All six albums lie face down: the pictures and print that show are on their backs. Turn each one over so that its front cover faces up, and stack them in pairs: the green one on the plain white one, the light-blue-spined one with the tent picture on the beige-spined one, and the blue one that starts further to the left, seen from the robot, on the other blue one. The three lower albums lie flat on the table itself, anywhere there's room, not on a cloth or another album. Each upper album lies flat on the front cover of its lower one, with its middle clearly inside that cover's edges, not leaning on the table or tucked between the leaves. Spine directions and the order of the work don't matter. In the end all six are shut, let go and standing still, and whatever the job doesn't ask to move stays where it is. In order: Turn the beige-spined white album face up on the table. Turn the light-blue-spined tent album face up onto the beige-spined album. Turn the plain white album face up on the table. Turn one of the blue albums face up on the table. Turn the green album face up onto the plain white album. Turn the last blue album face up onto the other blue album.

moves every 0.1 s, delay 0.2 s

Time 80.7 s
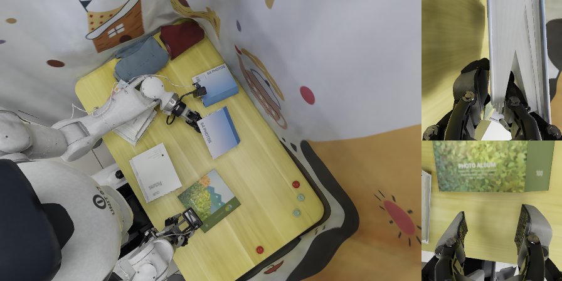C581 R481757215533589532559507420061e433696119 L500755299579537452532407482008e390713282

L501498503501499500522
L501499502501500500505
L501499502
L501499502
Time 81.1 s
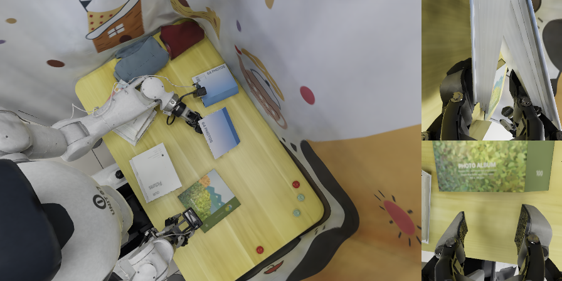C581 R481757215533589532559507420061e433696119 L500754299580537452532407482037e390713282

hold
L496502503502500503500
L492505506503500505500
L489510507504500507500
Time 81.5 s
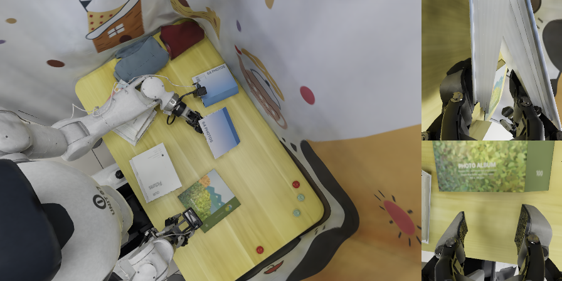C581 R481757215533589532559507420061e433696119 L500755300579539453534408481037e390713282

L488516506506500509500
L485517508507500511500
L482518510508500513500e487498513
L482512511508501513500e487497514
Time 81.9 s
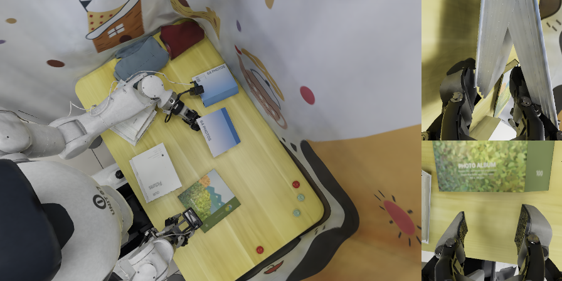C581 R481757215533589532559507420061e433696119 L495761303573553457546415474038e387712285

L482507510509501513500
L482501510506500509500
L481499510504501506500
L482493510503500505500
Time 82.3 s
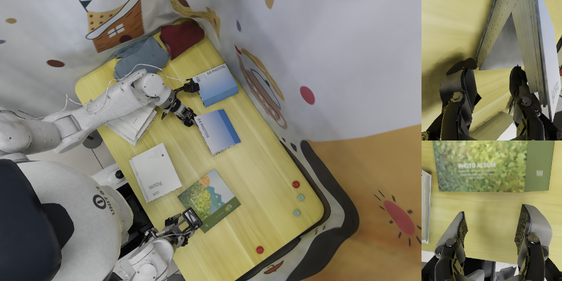C581 R481757215533589532559507420061e433696119 L487764308562569463560427465038e382712289

L486483508502500503500
L491467505499500498514e483495514
L495456504497500494514e482494515
L496451504497501492517
